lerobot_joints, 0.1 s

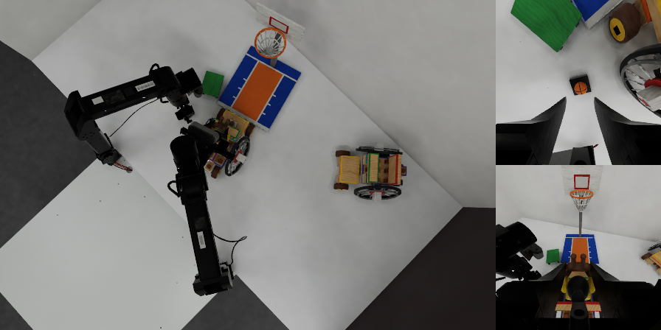R joints 58 95 95 -35 36 22, 339 32 265, 82 25 -51, 28 -96 -1, 42. L joints -15 101 81 -69 0 5, 315 219 81, -1 0 -100, -34 -94 0, 47. Camera 244 -179 1233, 8 7 -99, 71 -70 0
{"right_j1.pos": 57.9, "right_j2.pos": 95.1, "right_j3.pos": 94.8, "right_j4.pos": -35.3, "right_j5.pos": 36.3, "right_j6.pos": 22.3, "right_grip.pos": 48, "left_j1.pos": -14.9, "left_j2.pos": 100.7, "left_j3.pos": 81.3, "left_j4.pos": -69.1, "left_j5.pos": -0.2, "left_j6.pos": 5.1, "left_grip.pos": 53}

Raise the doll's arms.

{"right_j1.pos": 57.9, "right_j2.pos": 95.2, "right_j3.pos": 95.0, "right_j4.pos": -35.7, "right_j5.pos": 36.3, "right_j6.pos": 22.5, "right_grip.pos": 0, "left_j1.pos": -14.9, "left_j2.pos": 100.7, "left_j3.pos": 81.3, "left_j4.pos": -69.1, "left_j5.pos": -0.2, "left_j6.pos": 5.1, "left_grip.pos": 52}
